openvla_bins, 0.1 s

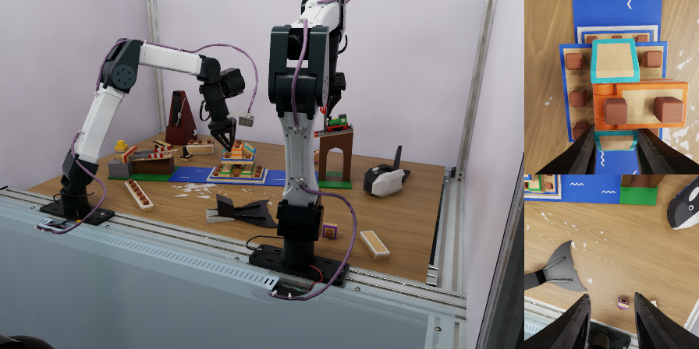R 136 -148 1028, 0 78 63, 100 4 -5, 35. L -98 -89 1318, 28 90 35, -10 39 -92, 31. Camera 503, 0 -93 -37

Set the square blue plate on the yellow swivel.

128 128 128 128 128 128 99 128 128 128 128 128 128 53
